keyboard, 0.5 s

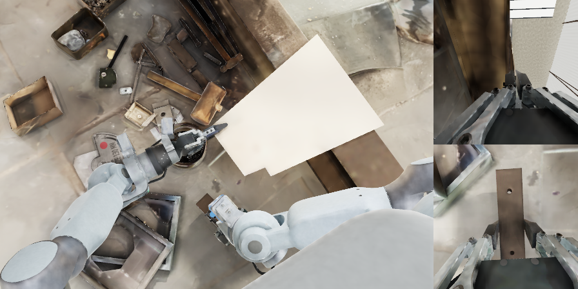R 22 1150 137, -18 96 20, 71 -1 70, 43. L 16 990 345, 88 0 47, 0 -100 0, 4. Camera 1201, 0 96 29, 100 0 0

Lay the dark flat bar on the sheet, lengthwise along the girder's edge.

R> d1 w1 x43 L> x4
